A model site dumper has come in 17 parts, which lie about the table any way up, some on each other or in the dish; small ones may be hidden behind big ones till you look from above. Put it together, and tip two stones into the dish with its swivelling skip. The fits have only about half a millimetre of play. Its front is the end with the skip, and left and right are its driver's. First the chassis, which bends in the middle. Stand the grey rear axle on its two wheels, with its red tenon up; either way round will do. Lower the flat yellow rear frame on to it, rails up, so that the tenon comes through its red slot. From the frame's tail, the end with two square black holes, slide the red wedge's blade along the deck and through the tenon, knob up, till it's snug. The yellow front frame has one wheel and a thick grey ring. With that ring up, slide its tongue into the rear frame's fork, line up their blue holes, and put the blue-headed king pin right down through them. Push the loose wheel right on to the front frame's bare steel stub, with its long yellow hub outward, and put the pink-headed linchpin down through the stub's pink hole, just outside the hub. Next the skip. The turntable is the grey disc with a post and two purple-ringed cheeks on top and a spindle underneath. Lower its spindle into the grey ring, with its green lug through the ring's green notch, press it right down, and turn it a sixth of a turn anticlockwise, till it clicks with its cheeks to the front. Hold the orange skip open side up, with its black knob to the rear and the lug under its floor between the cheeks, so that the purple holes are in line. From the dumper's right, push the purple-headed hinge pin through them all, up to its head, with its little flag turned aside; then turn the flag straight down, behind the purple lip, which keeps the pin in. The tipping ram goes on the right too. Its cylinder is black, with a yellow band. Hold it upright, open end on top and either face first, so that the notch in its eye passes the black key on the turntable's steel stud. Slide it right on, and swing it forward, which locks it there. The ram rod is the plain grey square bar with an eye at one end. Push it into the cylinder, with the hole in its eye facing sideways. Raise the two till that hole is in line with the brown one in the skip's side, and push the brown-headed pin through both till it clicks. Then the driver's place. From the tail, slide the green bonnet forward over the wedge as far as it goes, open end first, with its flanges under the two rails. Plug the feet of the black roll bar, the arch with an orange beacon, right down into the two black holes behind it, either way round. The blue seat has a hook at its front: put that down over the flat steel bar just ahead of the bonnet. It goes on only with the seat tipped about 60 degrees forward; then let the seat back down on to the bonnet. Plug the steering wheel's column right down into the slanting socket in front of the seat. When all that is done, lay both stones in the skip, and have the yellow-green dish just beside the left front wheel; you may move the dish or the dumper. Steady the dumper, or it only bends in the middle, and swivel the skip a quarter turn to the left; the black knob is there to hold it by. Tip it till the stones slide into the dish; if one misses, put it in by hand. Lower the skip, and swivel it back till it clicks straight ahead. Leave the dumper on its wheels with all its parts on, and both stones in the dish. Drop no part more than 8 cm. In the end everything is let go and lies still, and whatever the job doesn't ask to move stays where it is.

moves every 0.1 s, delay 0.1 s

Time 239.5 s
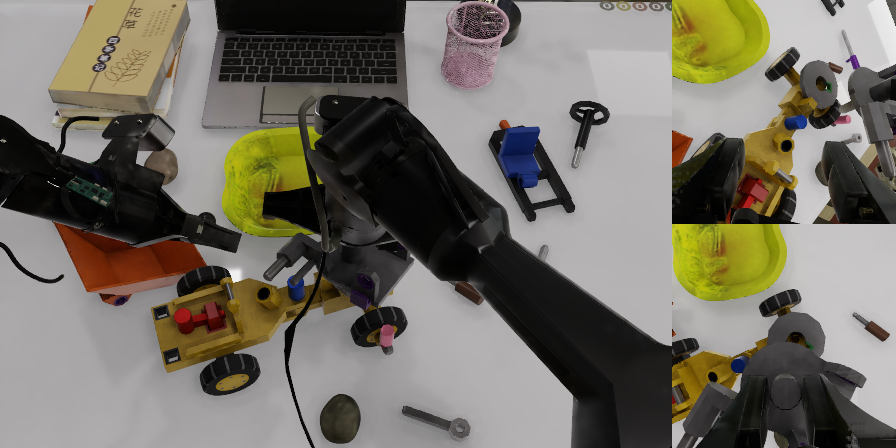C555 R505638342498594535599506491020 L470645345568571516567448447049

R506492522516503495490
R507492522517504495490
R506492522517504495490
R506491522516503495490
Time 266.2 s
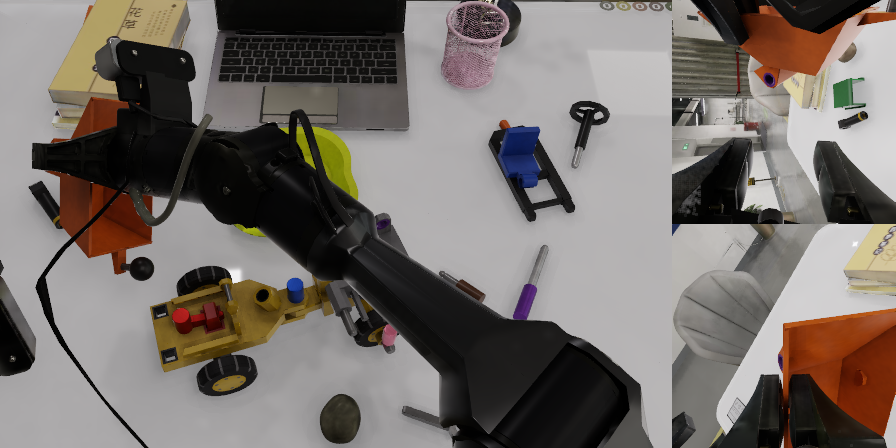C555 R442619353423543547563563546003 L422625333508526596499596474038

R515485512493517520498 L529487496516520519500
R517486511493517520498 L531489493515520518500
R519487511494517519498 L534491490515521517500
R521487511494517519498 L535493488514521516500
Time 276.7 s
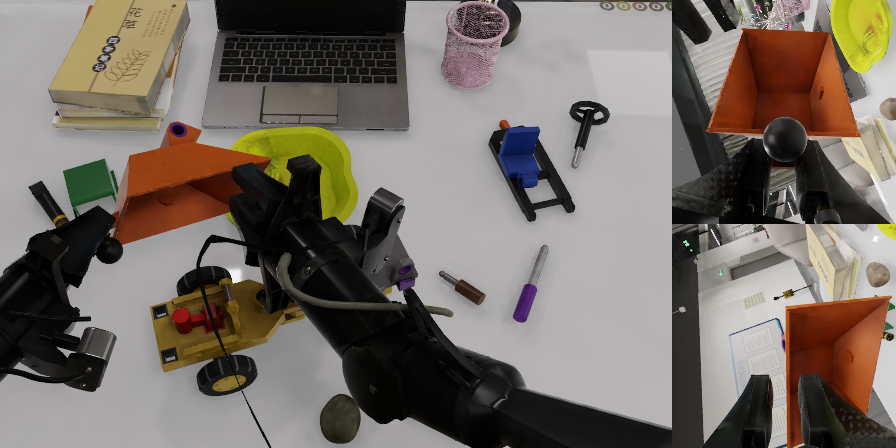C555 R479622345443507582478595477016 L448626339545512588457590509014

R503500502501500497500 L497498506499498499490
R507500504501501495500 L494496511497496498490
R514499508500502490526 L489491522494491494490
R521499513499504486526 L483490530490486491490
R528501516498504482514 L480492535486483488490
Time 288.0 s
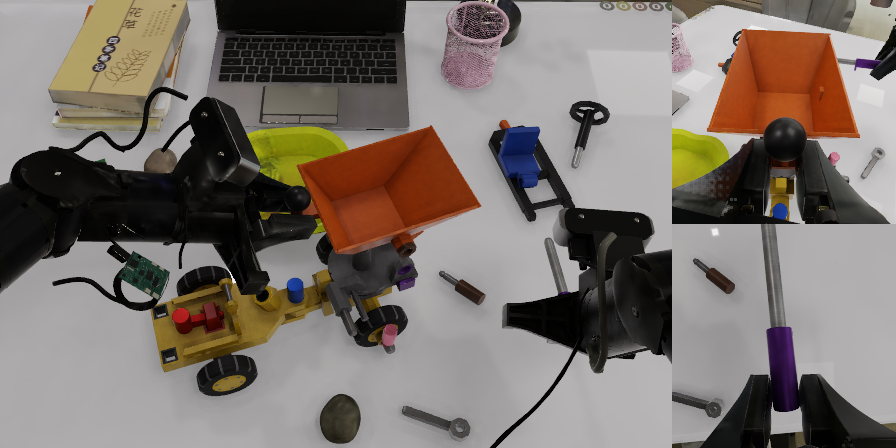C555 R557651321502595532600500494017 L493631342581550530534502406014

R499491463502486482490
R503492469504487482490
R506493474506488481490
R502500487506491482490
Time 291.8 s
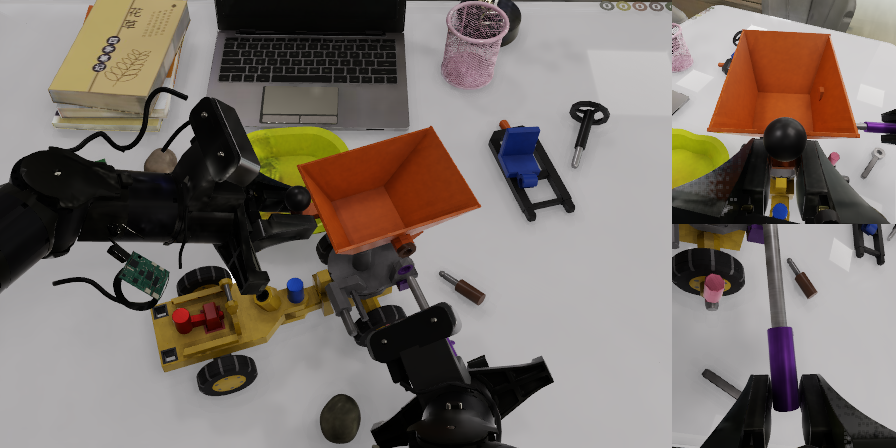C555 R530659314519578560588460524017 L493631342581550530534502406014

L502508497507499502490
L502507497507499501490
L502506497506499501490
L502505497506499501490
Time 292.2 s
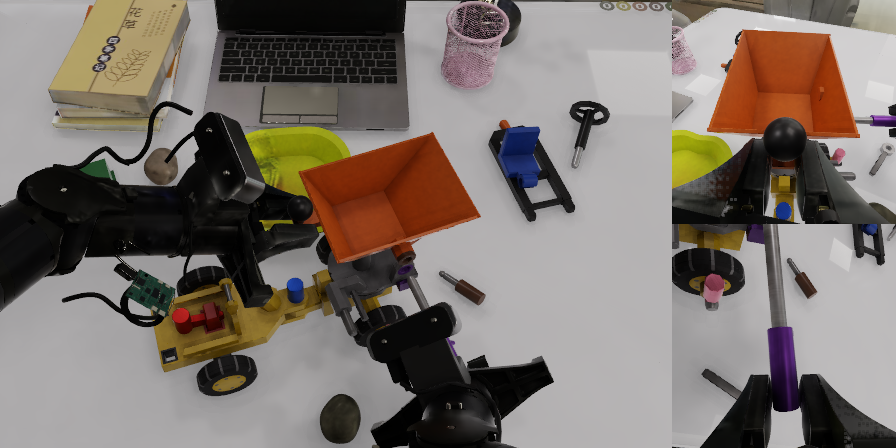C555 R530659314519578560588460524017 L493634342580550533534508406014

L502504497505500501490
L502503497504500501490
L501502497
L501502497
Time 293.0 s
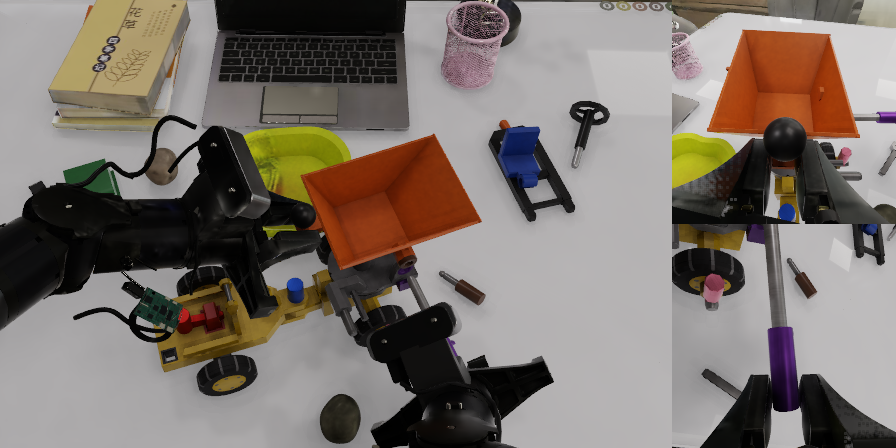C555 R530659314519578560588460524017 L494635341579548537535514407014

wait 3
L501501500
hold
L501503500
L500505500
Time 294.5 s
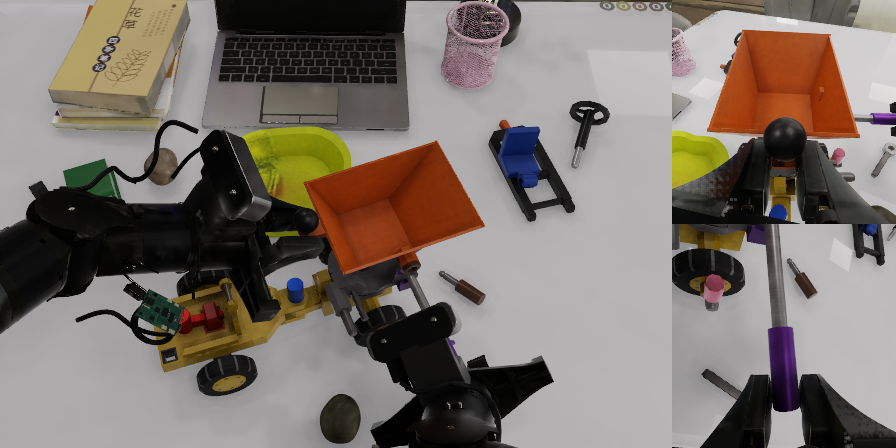C555 R530659314519578560588460524017 L495636341581548534535508407014

L498508504493501499490
L499508504495501499490
L499508503497501500490
L499508502
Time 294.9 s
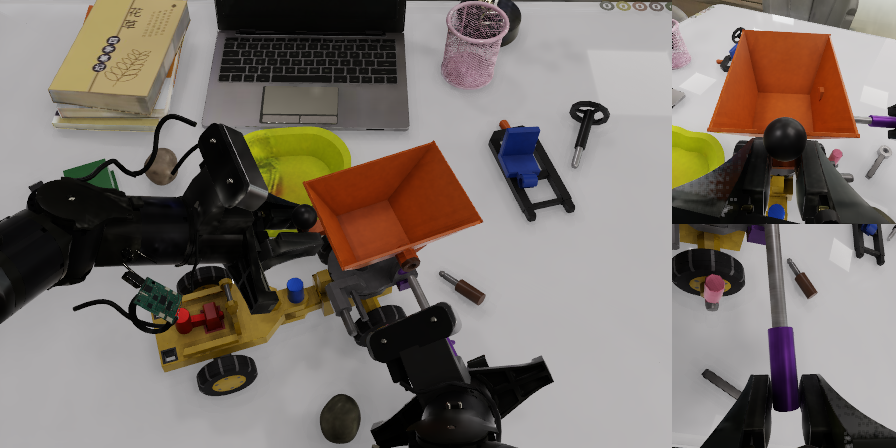C555 R530659314519578560588460524017 L494637341581549532535503406014

L499508502
L499507502
L499507502
L499507502
L499507502
L499507501
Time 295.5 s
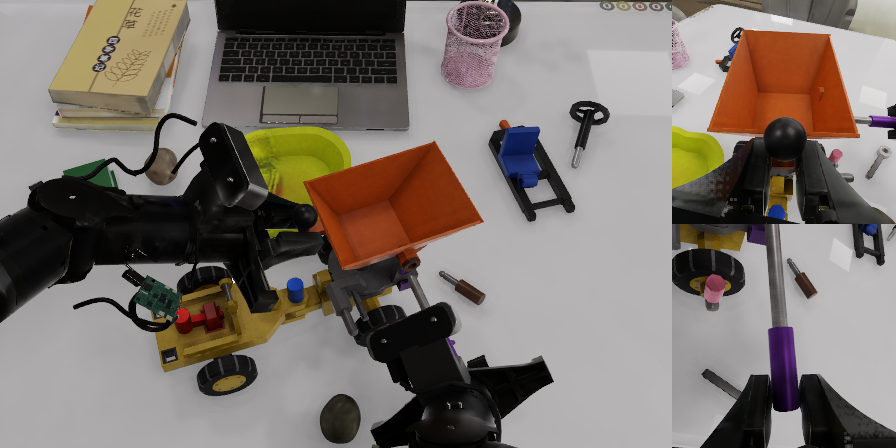C555 R530659314519578560588460524017 L494637342582549531534503406014

L499506501
L499506500
L498505500
L498505500
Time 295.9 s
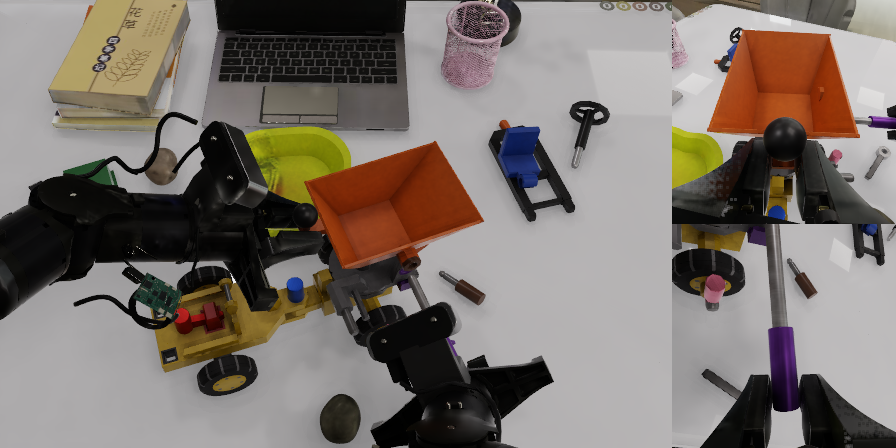C555 R530659314519578560588460524016 L494637342582548530534501406014

L499505500
L499505500
L499504500
L499504500
L499504500
L499504500
L499503500
L499503500
L499502500
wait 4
L500498500
L500496500
L500493500
L500489500
L501486500
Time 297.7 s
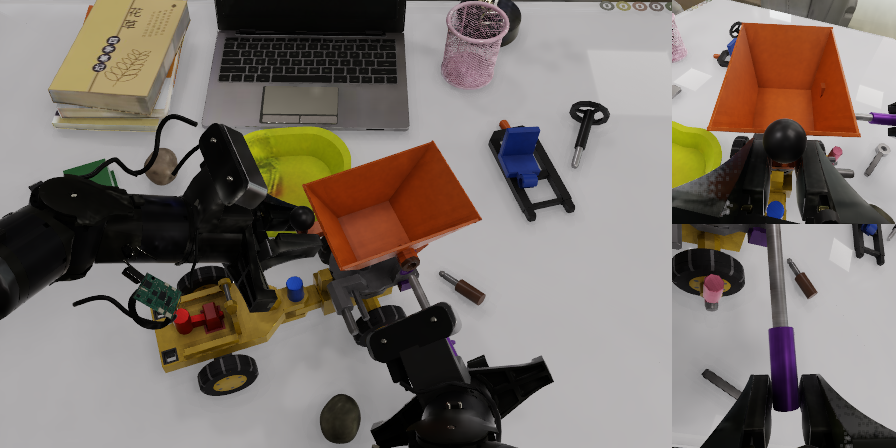C555 R530659314519578560588460524016 L494638342581550530535500406014

L501483500
L502483500502501498490
L502483500502501498490
L502484500503501497490
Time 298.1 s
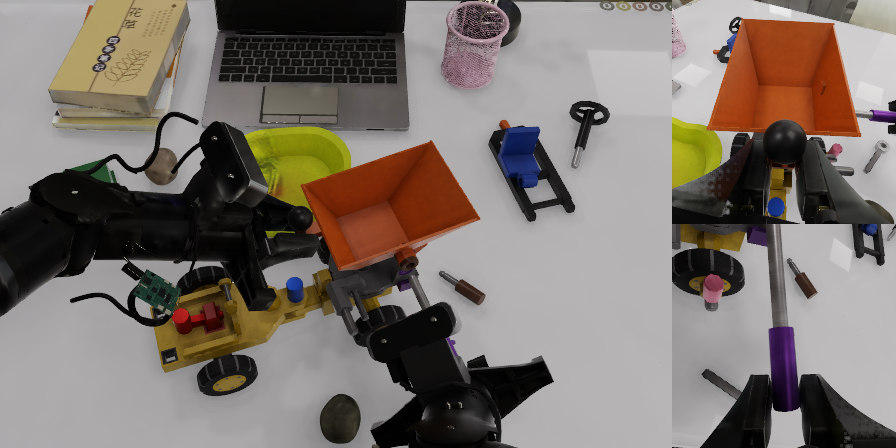C555 R530659314519578560588460524016 L494638342580552529535500406014

L502484500503501497490
L502484500503501497490
L502484499502501497490
L503485499502501497490
L503486499502500497490
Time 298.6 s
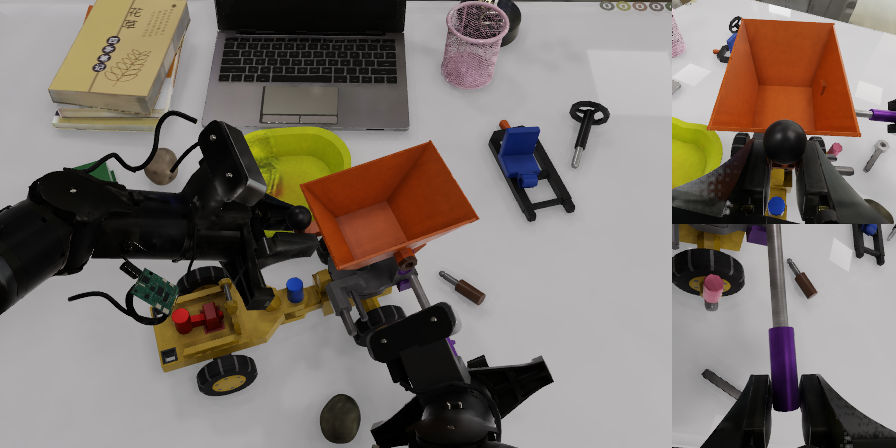C555 R530659314519578560588460524016 L493638342580552529534500406014

L503487499502500498490
L503488499
L503490500
L502495499
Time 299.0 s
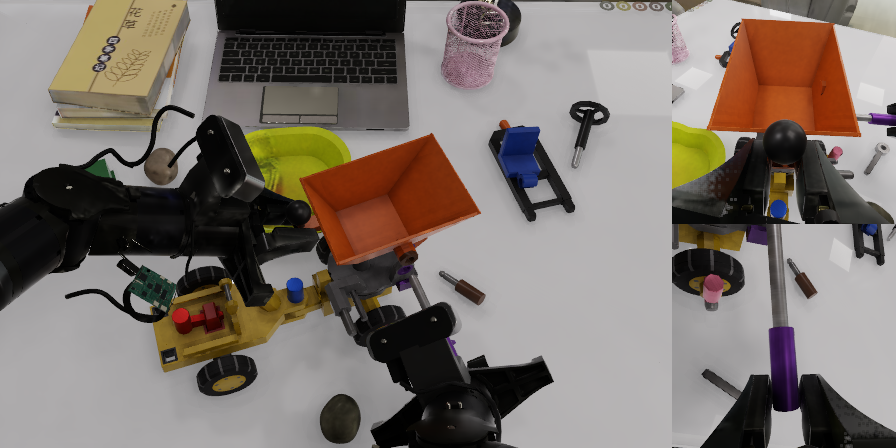C555 R530659314519578560588460524016 L493636342581550530534501406014

L501498499
hold
hold
hold
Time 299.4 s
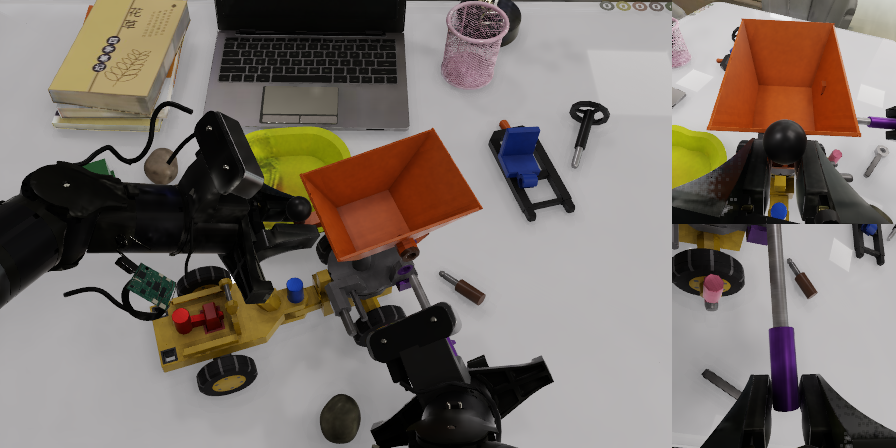C555 R530659314519578560588460524016 L493635342581550530534501406014

hold
L500501499501500501490
L500501499503500502490
L501501498505500505490
L500503497507500508490
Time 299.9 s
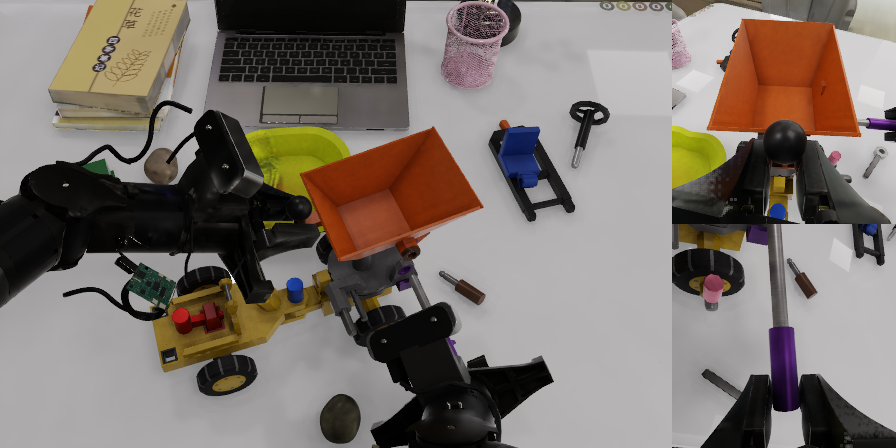C555 R530659314519578560588460524016 L494634342581550531534502406014

L499505497507499509490
L498505498506498508490
L498505500505498506490
L498505502504498505490
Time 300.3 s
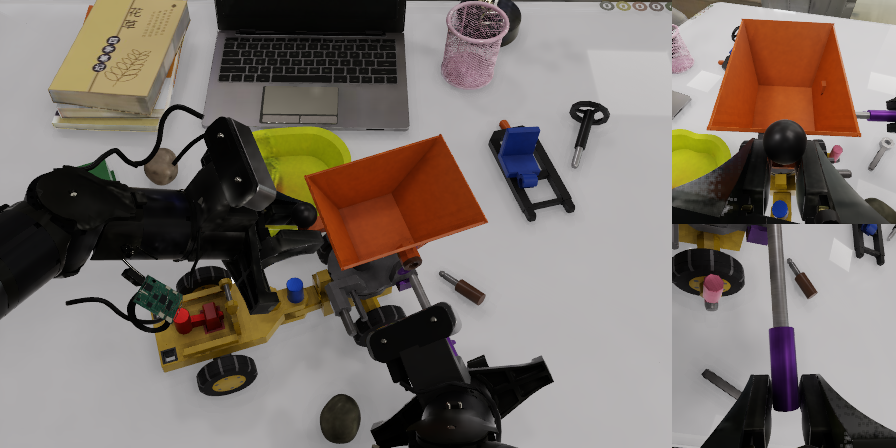C555 R530659314519578560588460524016 L494634340578553533532511406014

L497506504502498504490
L497506504501498503490
L497505505501497502490
L497504505502497502490
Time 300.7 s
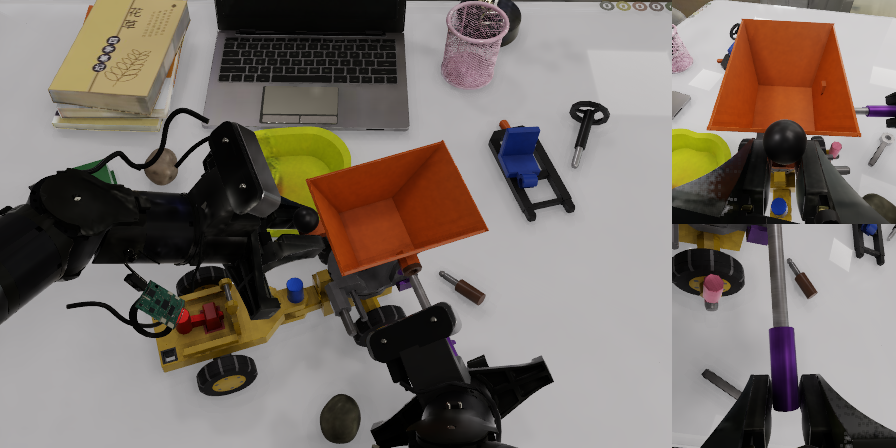C555 R530659314519578560588460524016 L494634339577554533532512406014

L497504504
L498503502
L499502501
hold
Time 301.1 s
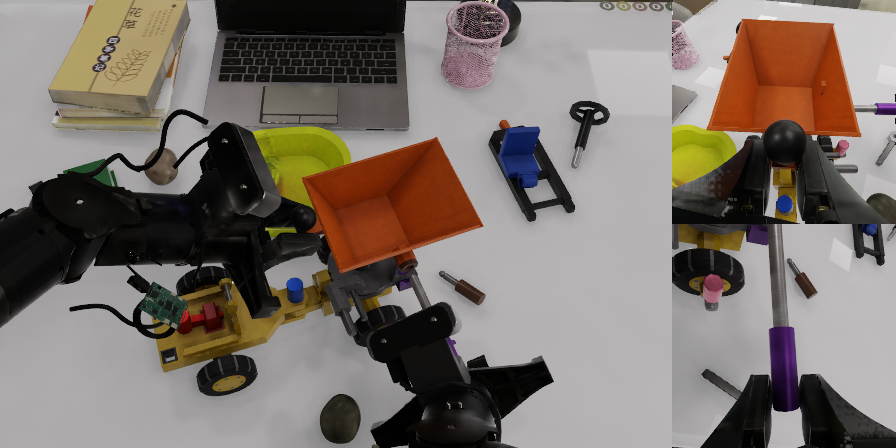C555 R530659314519578560588460524016 L494635341576555536534514407014

hold
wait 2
L500501500
L500502500
L500504500
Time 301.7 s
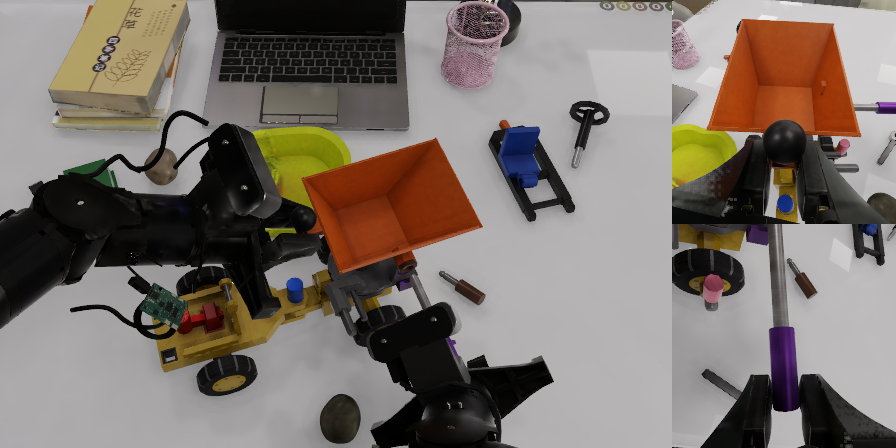C555 R530659314519578560588460524016 L494635341575555536534515407014

L500504500499500500490
L501504501
L502503500
L502504500497499499490
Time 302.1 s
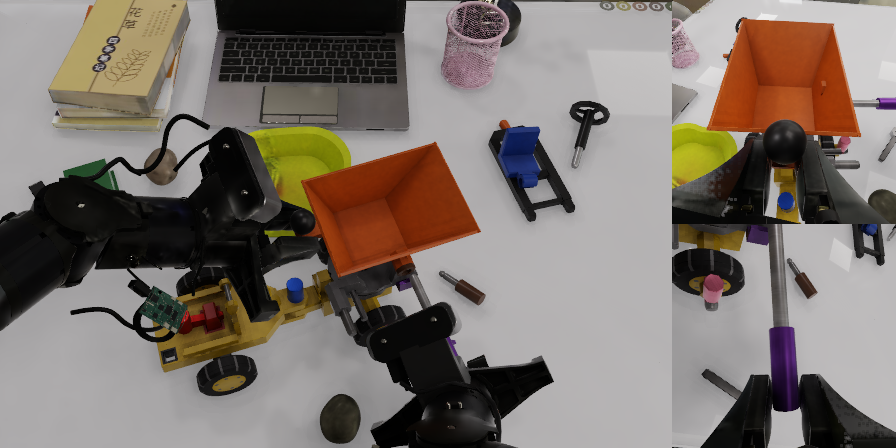C555 R530659314519578560588460524016 L493636340575556536533515407014

L501504501495499498490
L501504502493499497490
L500504503491500497490
L500504505490500496490
L500505505491500496490
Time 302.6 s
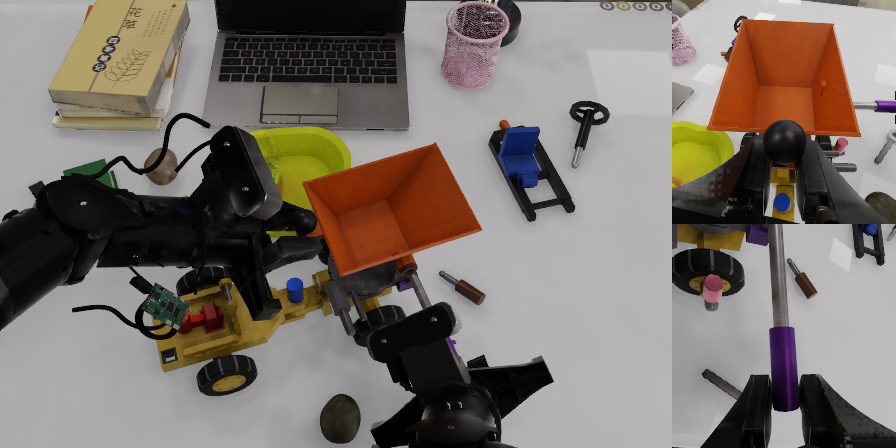C555 R530659314519578560588460524016 L494636341576556534534511407014

L499506505492500497490
L499506504493501498490
L500506503494501498490
L500505502496500498490
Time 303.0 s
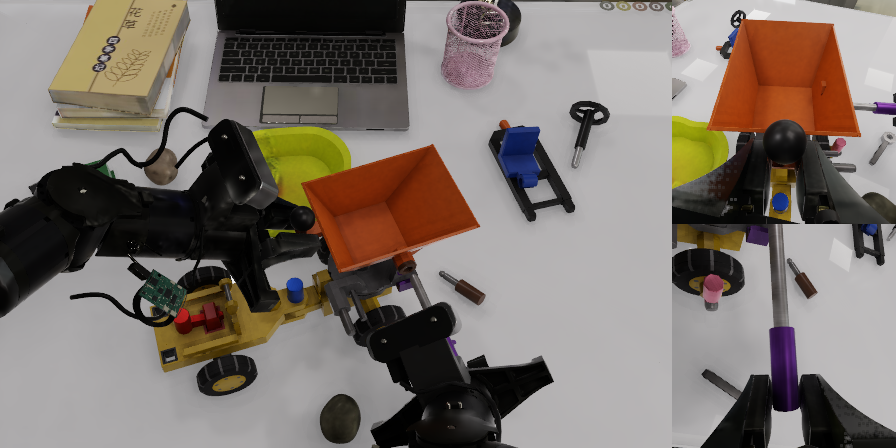C555 R530659314519578560588460524016 L494638342577556531534505406014

L500504502497500499490
L500503501
L500503501497500498490
L500503501497500498490
L500503501
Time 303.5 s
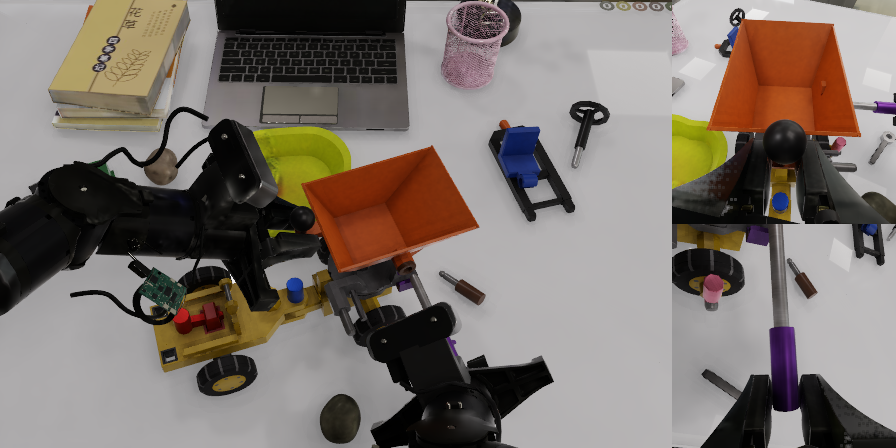C555 R530659314519578560588460524016 L493638342577556530534504406014

L500502501
hold
hold
L501498500
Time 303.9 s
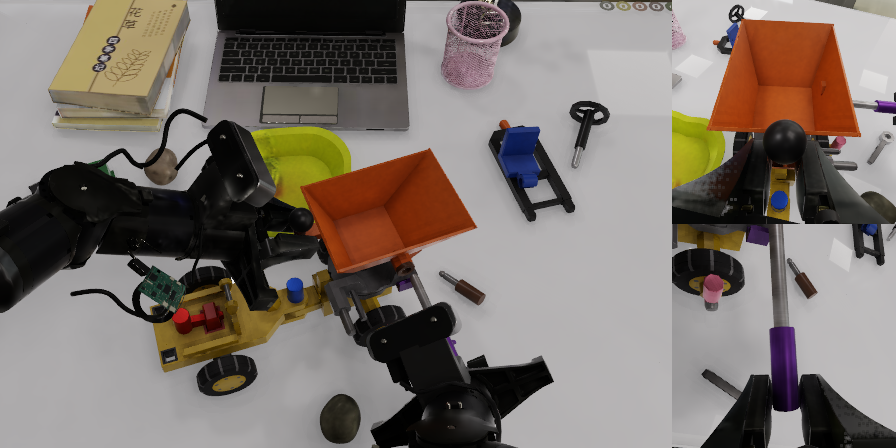C555 R530659314519578560588460524016 L493640342577556529534502406014

hold
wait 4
L500502500
L500505500
L499507501
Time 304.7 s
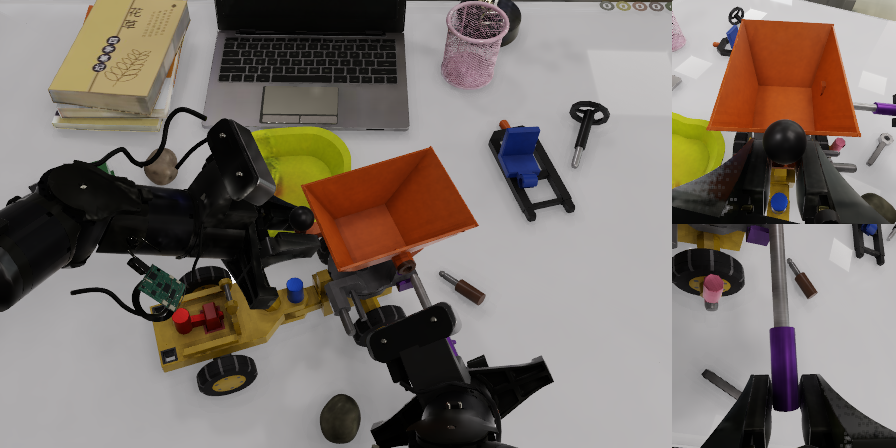C555 R530659314519578560588460524016 L493639342578556529534501406014

L499510501499501500490
L498510501
L498509500
L498507499
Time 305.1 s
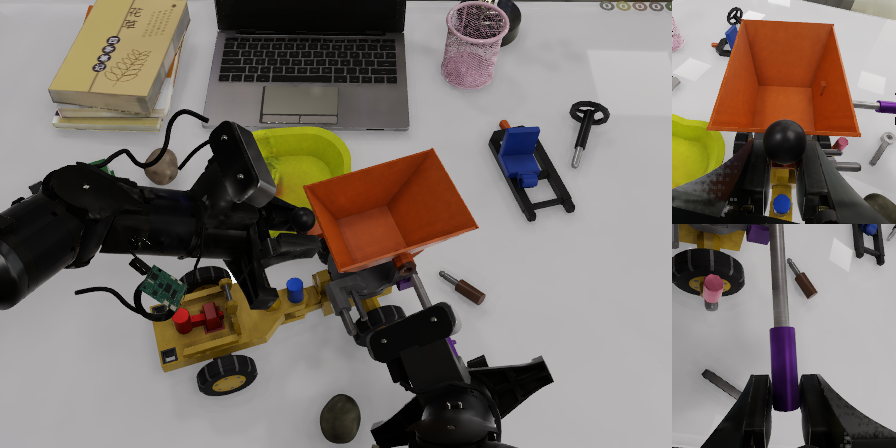C555 R530659314519578560588460524016 L494641343578555528533502406014

L498505499
L498505498
L498505498
L498505498
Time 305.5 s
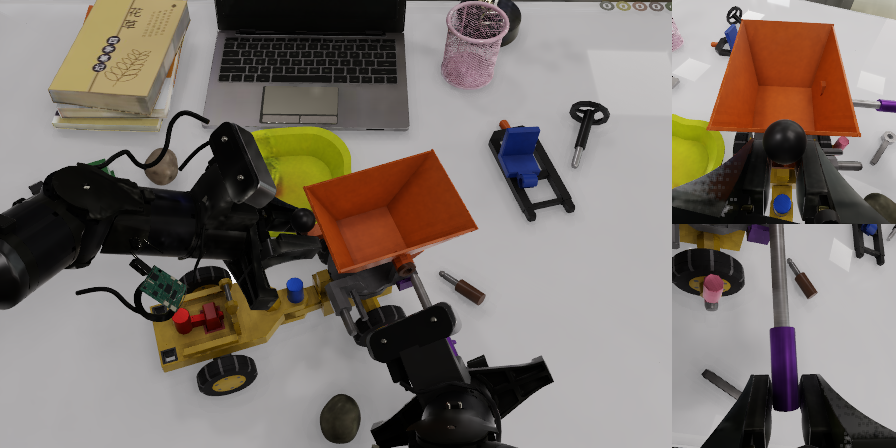C555 R530659314519578560588460524016 L494641343578555528533502406014

L499503499
hold
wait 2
R500500502499499500490
R499500503499498499490
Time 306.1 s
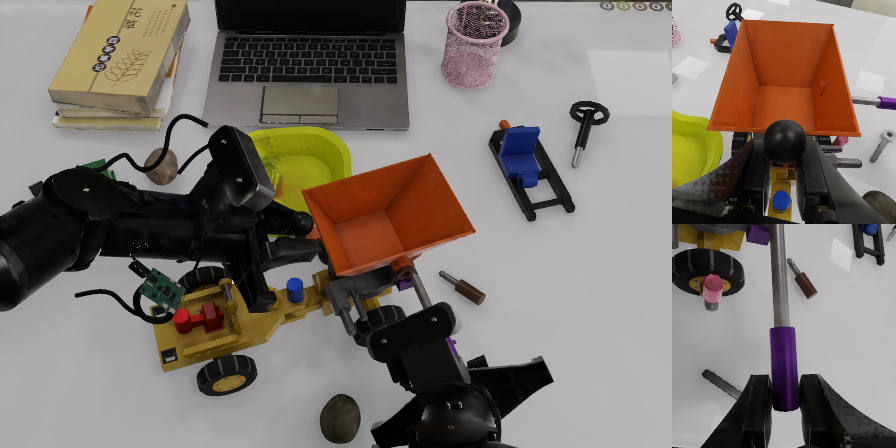C555 R530659314519578560588460524016 L493642343578556528533501406014

R499501504498497499490
R498502505498497500490
R498502504498498500490
R497502502
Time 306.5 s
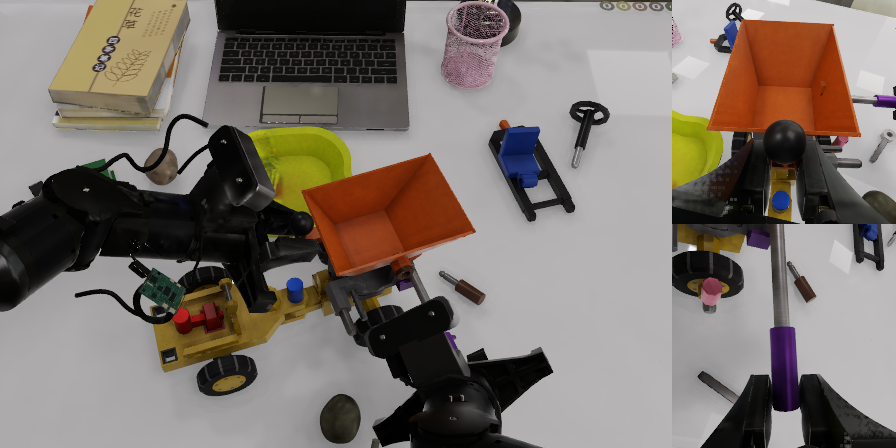C555 R531658316519578560587458527016 L493642343578556528533501406014

R498502501
R498502500
R498502500
R498502500
R498502500
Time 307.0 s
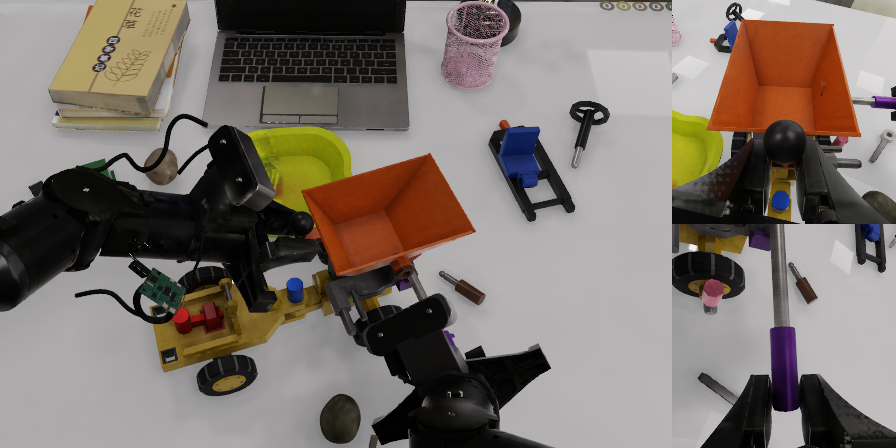C555 R530659316519578560587458527016 L493642343578556528533501406014

hold
hold
hold
hold
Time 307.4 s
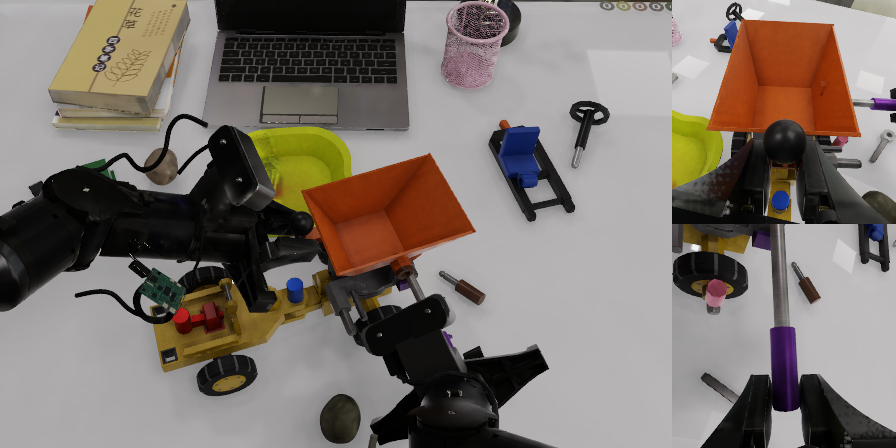C555 R530659316518579559587459528016 L493642343578556528533501406014

R500500501
R500500502
R499500503500499501490
R498500505
R497500506
R497500507
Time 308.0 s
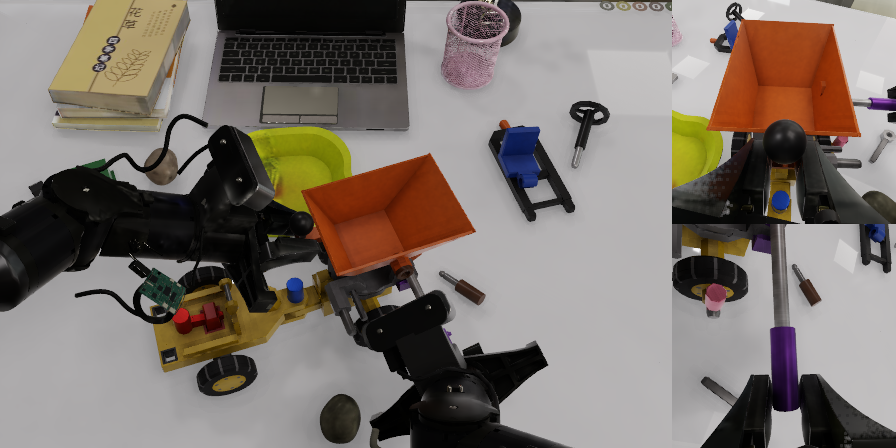C555 R530659317517579559587460528016 L493642343578556528533501406014

R497499507
R497499507
R499499505
R499500503
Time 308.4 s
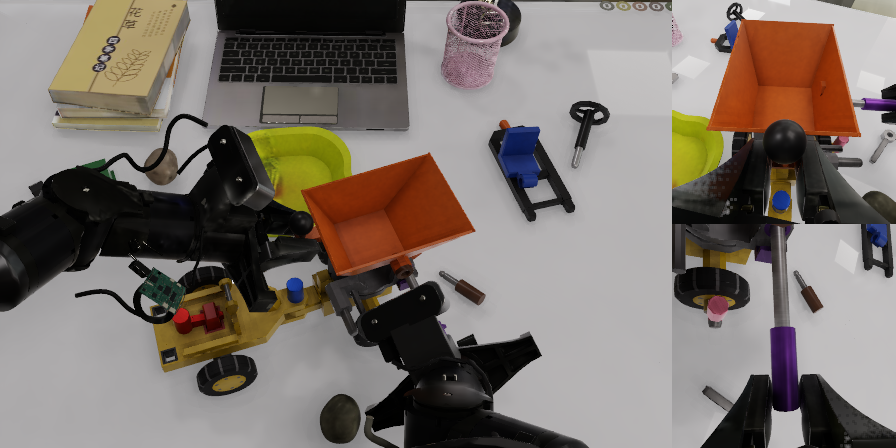C555 R529659319517579559587460528016 L493642343578556528533501406014

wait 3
R500499503
R499499505501498500490
R499499507
R499499509502498501490
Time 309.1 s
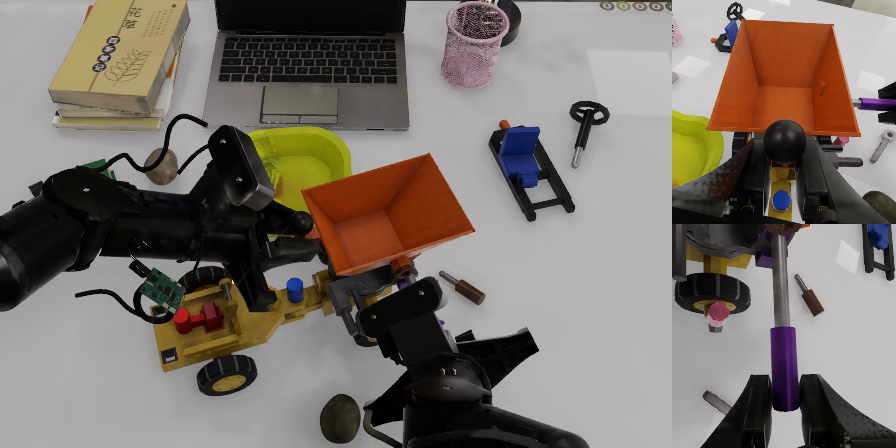C555 R528659320516579559587460529016 L493642343578556528533501406014

R499499508
R499499508502498501490
R498499508
R499498506
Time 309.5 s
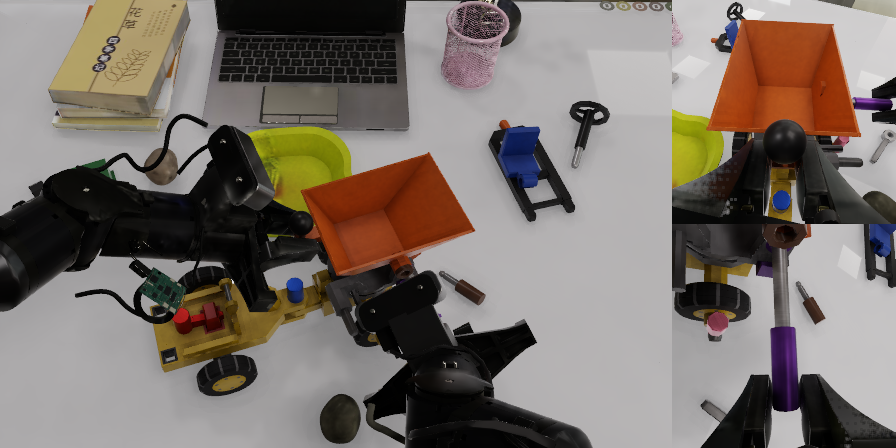C555 R528660322515579560587461530016 L493642343578556528533501406014

R499498505
R499498504
R499498503
R499498503
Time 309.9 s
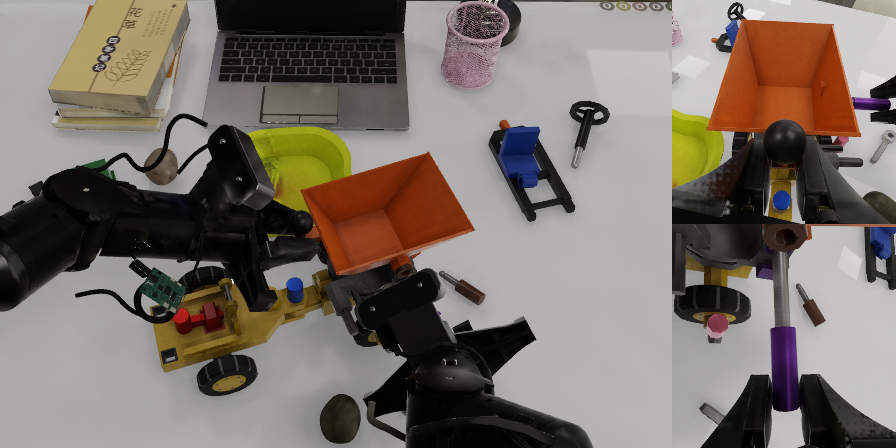C555 R528660323515579560587461530016 L493642343578556528534501406014

R499498503
R499498503
R499498503
R499498502
R499498502
hold
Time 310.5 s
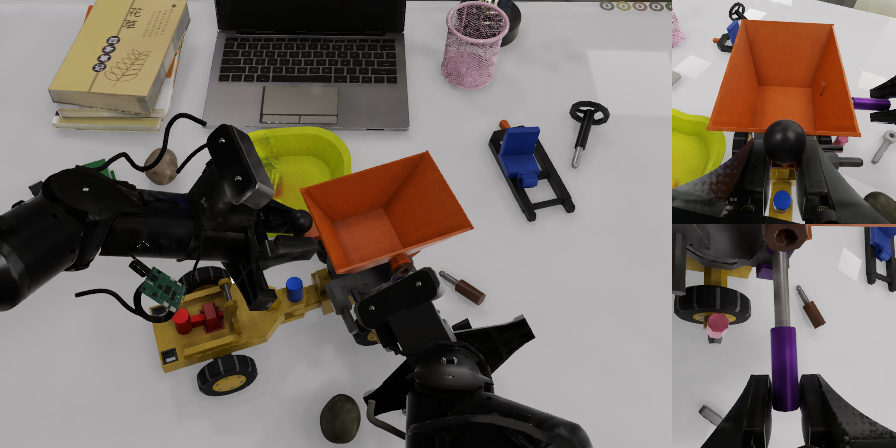C555 R528660323514578560587460531016 L493642343578556529534501406014

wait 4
R500498501499499500490
R499498503
R499499504499500500490
R498500504
R498501504501501501490 L501501498
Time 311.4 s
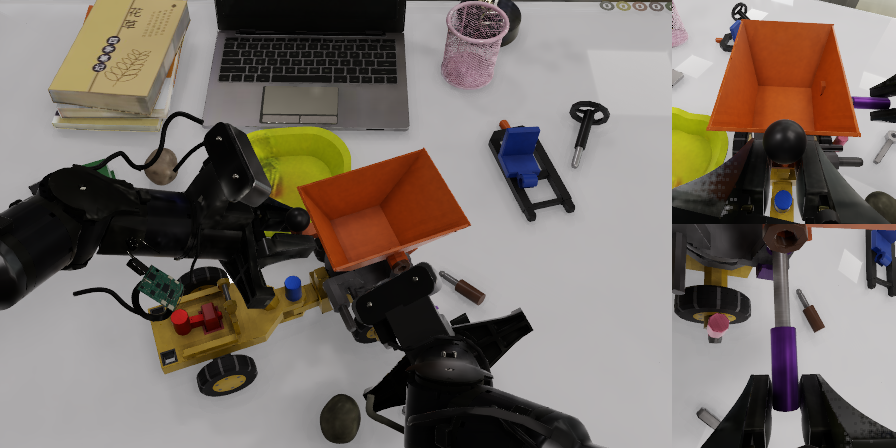C555 R527659324514579560586460532016 L492642344578556529535501406014

R499500504 L502501497
R500500505500500501490 L502501497
R499499505 L502501496
R498499506499501500490 L502501497
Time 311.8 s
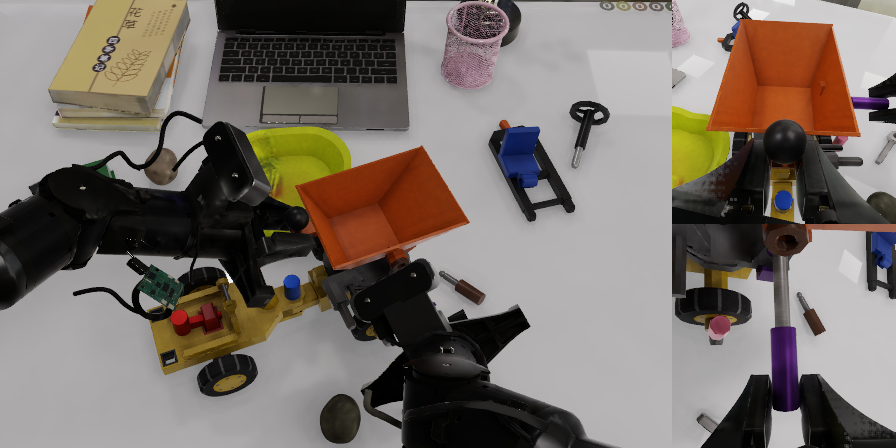C555 R527659326514578560586460532016 L492642344577556530535501406014

R497499505 L502500497
R497500504 L502500497
R500500502 L501500497
R501501500500501501490 L501500498
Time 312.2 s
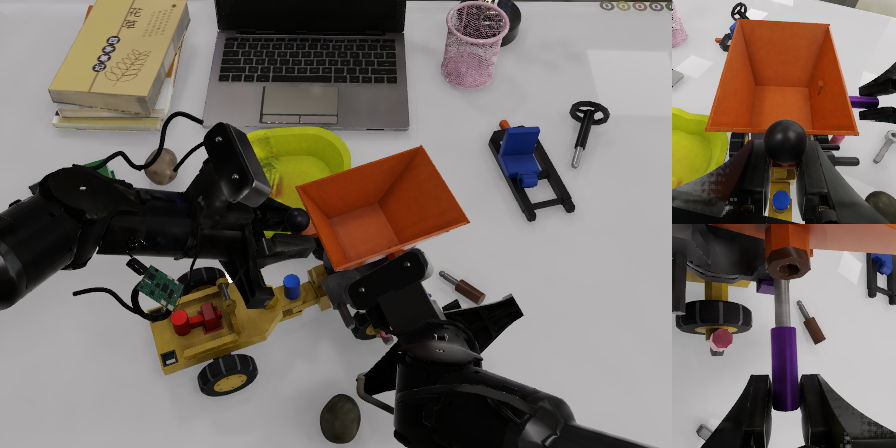C555 R526659328514578560586459532016 L492642344578556529534501406014

hold
R502501499
R502501498
R502501498
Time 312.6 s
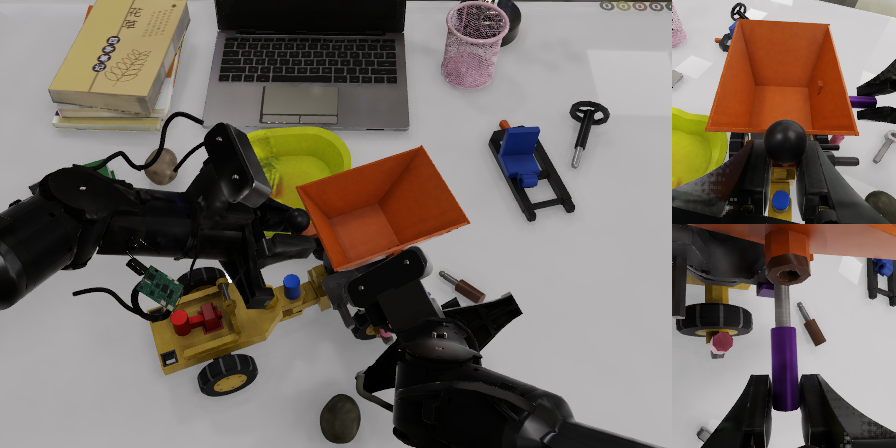C555 R526659328514578561586460532016 L492642344578556529534501406014

R502501498
R502501498
R502501498
R502500499
R502500499
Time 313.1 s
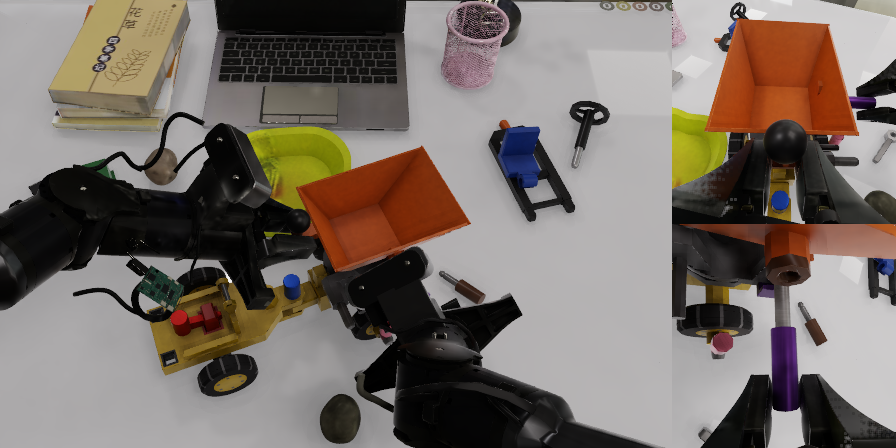C555 R526659328514578561586461532016 L492642344578556529534501406014

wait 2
R501500500
R500499501
R499499502
R498499503499501501490
R498500505500500501490
R497501506501500502490
R497501507
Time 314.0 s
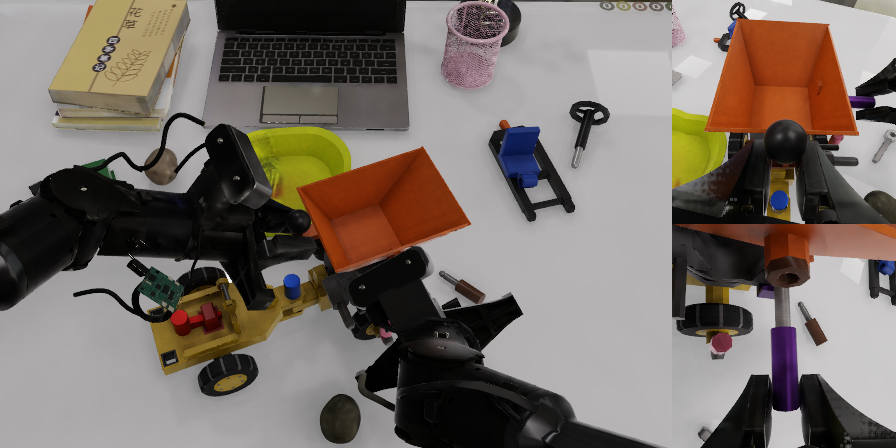C555 R526659328513579560586461532016 L493642343578556529534501406014

R498500508501499501490
R497499509500499500490
R496499509499500499490
R495500509500501500490
